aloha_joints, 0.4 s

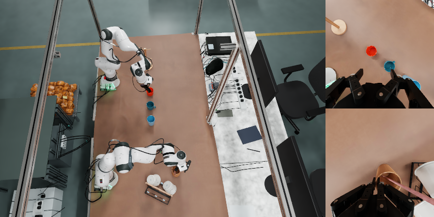R joints 4 23 0 -111 2 134 32, 617 -477 116, 0 1 -100, -47 -88 -1, 9. L joints -104 -30 58 -139 40 115 -108, 368 263 245, 14 12 -98, 62 -78 0, 89. Camera 449 -1000 2271, 3 46 -89, 100 -6 0
[-1.807, -0.526, 1.016, -2.418, 0.701, 2.005, -1.883, 1.00, 0.075, 0.402, -0.004, -1.935, 0.034, 2.335, 0.553, 0.10]

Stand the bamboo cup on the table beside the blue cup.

[-1.807, -0.526, 1.016, -2.417, 0.702, 2.007, -1.883, 1.00, 0.075, 0.383, -0.004, -1.902, 0.032, 2.283, 0.548, 0.00]
